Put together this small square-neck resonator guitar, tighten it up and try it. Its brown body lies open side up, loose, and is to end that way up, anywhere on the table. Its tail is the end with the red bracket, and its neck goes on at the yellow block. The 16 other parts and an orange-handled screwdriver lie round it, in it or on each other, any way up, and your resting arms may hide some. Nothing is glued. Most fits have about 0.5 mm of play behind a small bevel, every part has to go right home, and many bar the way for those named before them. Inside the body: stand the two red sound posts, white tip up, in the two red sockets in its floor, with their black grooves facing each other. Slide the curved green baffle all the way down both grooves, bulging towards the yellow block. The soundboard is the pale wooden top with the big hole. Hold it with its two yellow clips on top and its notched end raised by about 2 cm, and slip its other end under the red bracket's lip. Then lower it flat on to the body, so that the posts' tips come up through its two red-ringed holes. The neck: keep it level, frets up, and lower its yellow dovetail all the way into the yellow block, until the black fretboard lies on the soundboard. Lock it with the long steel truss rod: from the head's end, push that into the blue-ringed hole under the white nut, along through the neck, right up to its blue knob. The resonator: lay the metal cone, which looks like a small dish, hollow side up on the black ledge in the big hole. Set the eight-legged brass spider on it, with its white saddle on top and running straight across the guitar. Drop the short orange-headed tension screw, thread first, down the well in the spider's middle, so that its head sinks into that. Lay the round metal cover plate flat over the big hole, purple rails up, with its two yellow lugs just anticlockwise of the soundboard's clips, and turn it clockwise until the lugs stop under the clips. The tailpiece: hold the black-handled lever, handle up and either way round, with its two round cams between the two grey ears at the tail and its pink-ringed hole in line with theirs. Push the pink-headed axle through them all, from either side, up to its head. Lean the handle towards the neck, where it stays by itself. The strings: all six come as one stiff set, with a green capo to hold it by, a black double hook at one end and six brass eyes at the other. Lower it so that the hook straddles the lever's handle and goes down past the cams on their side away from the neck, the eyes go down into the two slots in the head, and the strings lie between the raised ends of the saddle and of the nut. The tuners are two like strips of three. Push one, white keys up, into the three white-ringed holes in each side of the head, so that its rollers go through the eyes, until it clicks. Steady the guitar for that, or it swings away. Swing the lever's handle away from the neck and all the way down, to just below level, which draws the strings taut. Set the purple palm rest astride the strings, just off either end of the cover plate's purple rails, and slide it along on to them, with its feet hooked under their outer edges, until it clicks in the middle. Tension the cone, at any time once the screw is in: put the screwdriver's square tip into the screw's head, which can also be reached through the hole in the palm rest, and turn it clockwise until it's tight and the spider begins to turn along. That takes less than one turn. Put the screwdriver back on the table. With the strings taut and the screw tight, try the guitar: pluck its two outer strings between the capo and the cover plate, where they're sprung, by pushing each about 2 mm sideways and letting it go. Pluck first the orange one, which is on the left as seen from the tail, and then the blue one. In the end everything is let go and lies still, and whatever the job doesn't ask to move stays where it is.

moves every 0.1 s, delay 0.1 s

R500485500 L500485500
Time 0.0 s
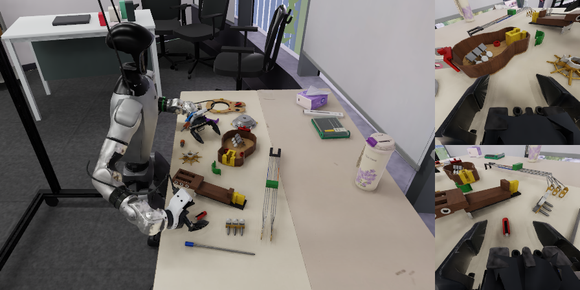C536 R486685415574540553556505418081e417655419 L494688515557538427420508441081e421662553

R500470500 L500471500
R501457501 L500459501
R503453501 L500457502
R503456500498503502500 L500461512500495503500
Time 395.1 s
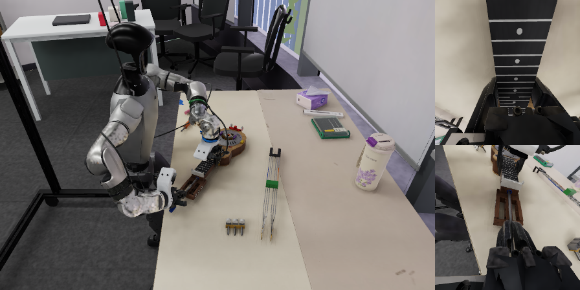C536 R473684436550548571586475456005e427628408 L493690476499600500411500545044e480633515

R504500507
R504499509
R503500506
R503499506
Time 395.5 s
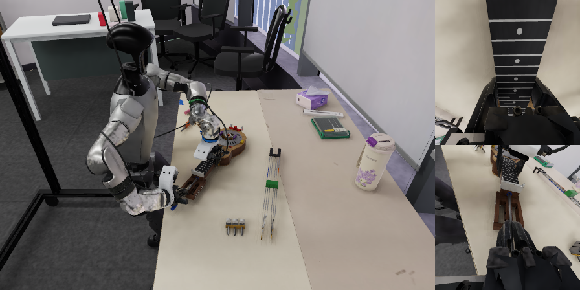C536 R474684438550549571586475456005e427628408 L493690476499600500411500545044e480633515

R504500507
R505500509
R504500507
R503500507
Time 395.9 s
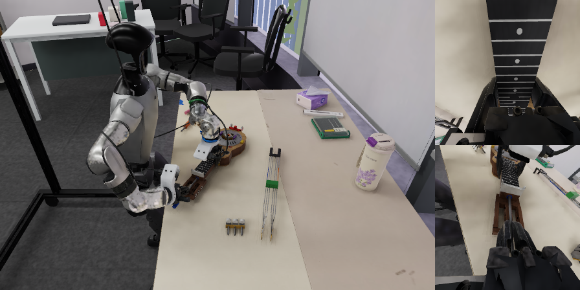C536 R475684440550549571586475456005e428628408 L493690476500600500411500545044e480633515

R503499507
R504499509
R504499507
R503499504
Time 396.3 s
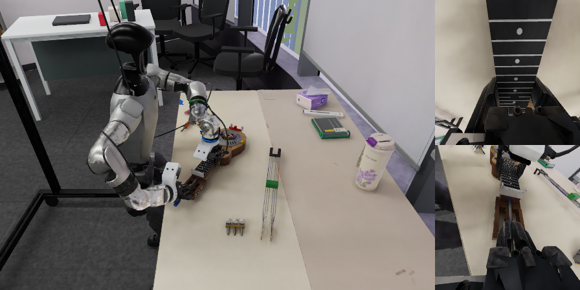C536 R476684443551549571586475456005e428627408 L493690476500600500411500545044e480633515

R501499502
hold
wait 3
R501500501501500499514
R501500501500500499509
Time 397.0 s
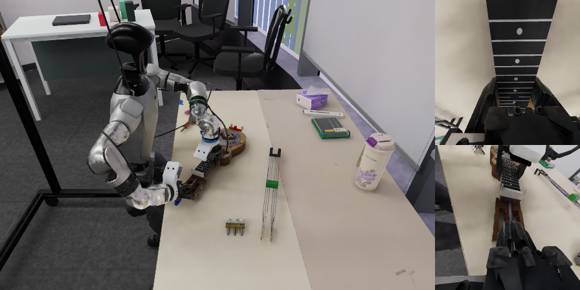C536 R476684443550549571586475456007e428628408 L493690476500600500411500545044e480633515

R501500500500500500506
hold
hold
hold
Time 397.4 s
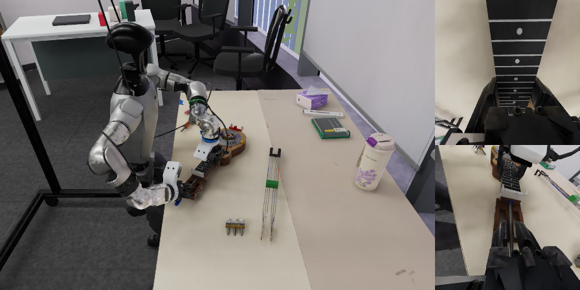C536 R476684443550549572587474457014e428628408 L493690476500600500411500545044e480633515

hold
hold
hold
hold
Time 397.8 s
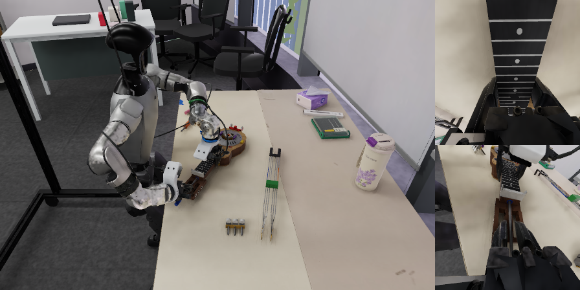C536 R476684443550549571586475456014e428627408 L493690476500600500411500545044e480633515

R493494491
R486488482
R478482478502500498500
R476479480504500496500
R472481480503499495500
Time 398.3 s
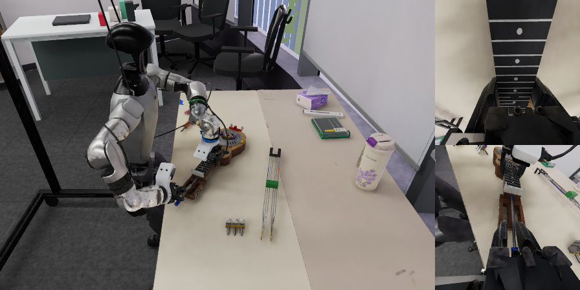C536 R469680437550548572587476456014e428623408 L493690476500600500411500545044e480633515

R470485478500499495500
R475490481498500496500
R480500476495501498500
R488507473494503499500
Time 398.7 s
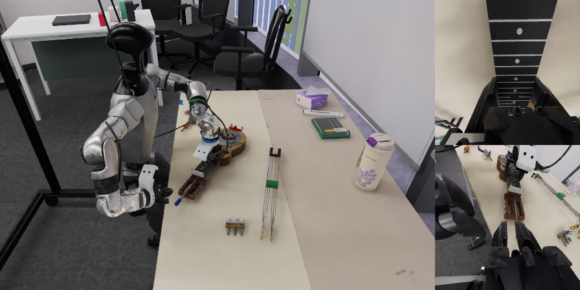C536 R460676430552547571585471457014e425622408 L493690476500600500411500545044e480633515

R490511471493505500500e483515501
R496513478496505502500e486516502
R504513485498504502500
R509512490499503502500
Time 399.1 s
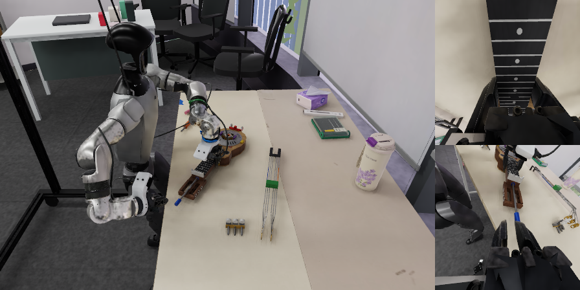C536 R461680423556549567583467455014e421627409 L493690476500600500411500545044e480633515

R502510493500502503500
R500509495500502503500
R501508495500502502500
R501509495500502503500
